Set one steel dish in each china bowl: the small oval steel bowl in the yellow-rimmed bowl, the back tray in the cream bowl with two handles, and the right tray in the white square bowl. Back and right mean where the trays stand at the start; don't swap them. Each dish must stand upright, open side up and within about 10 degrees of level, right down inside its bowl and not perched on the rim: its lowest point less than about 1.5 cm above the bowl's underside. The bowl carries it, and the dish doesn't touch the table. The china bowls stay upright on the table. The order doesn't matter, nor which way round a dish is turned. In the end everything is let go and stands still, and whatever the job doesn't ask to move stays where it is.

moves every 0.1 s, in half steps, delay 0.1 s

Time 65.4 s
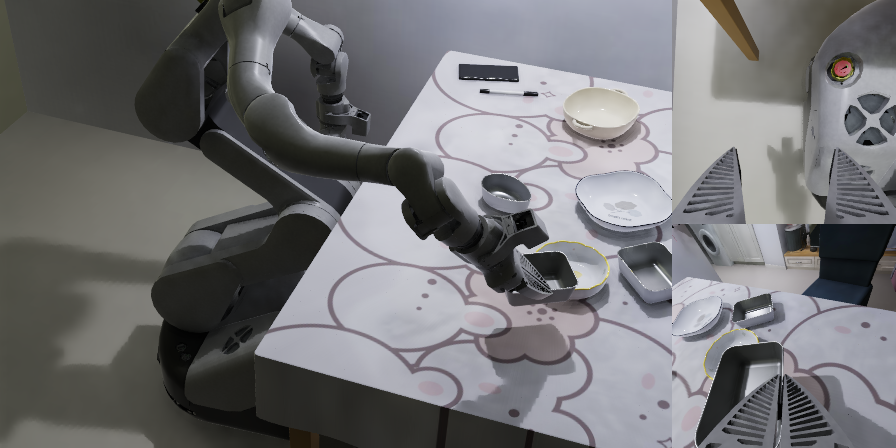C538 R593808591562574526514523404002e480752622 L501913822505600499472500404119e444767835 E500527

R571502623
R572502627
R576496626
R578492625
R578492627
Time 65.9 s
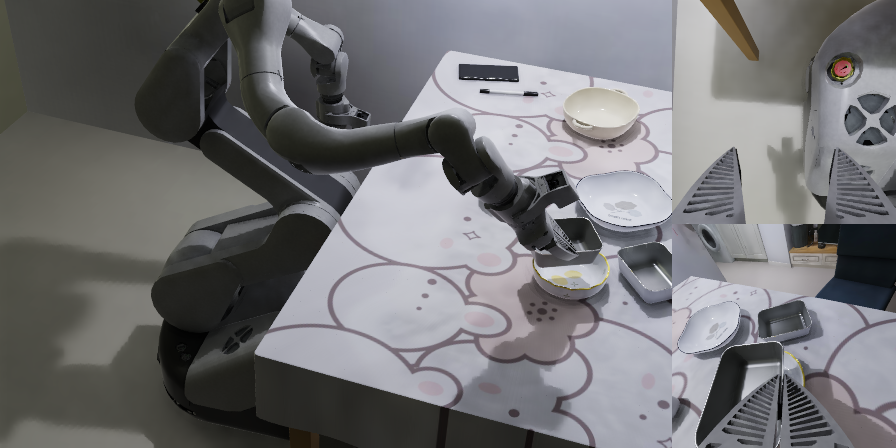C538 R610810620561575526513523403002e490760631 L501913822505600499472500404119e444767835 E500527

R576494628
R576496626e566512564
R576498628e560500558
R575496622
R573494616
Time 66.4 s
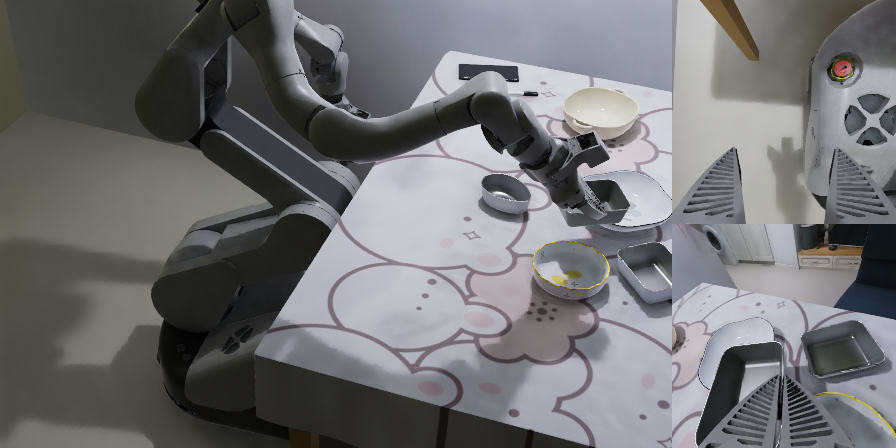C538 R630810650561574526513523404002e506763646 L501913822505600499472500404119e444767835 E500527

R562494609
R552494595
R528496554
R511498518
R503500497
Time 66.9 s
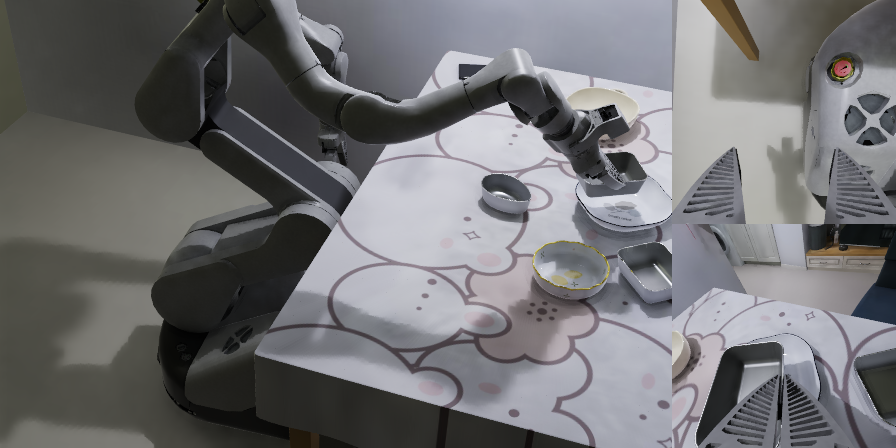C538 R641810671561574528514524404002e517761659 L501913822505600499473500404119e444767835 E500527

R503500495
hold
hold
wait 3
R522506504
R546514508
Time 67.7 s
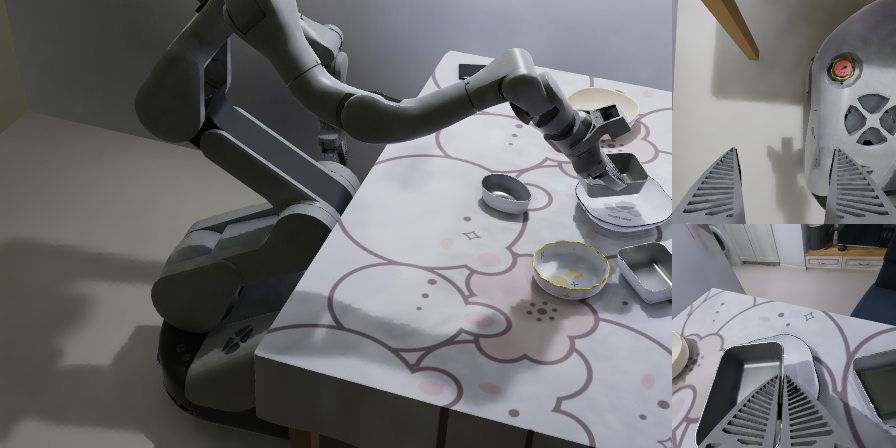C538 R642810671561574527514523404002e518760660 L500913822505600499473500404119e444767835 E500527

R555522509499502498498
R552530506
R529542508e510490506
R513544502e498502499
R504540493
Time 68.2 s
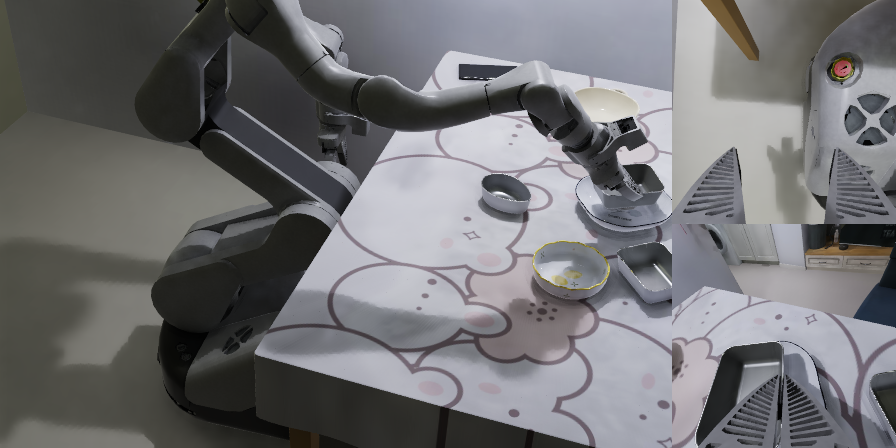C538 R652819673562574526514523404002e522756663 L500913822505600499473500404119e444767835 E500527

R500536500
R496526501
R497512503
R499504502
R499504502
